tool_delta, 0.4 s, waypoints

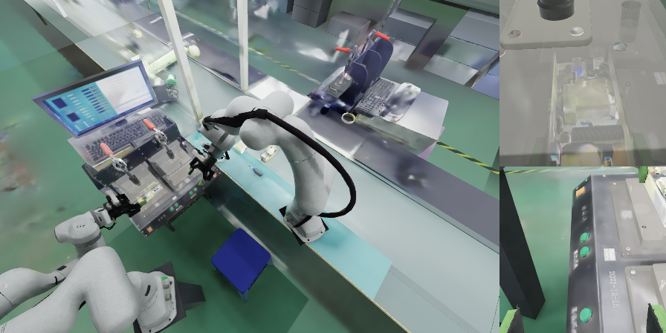R -303 964 519, -62 42 -67, -74 0 68, 87. L -571 993 424, 63 41 66, 72 0 -69, 61. Camera 1035, 0 85 53, 100 0 0

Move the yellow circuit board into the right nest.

R500500500 L514513493501504499460
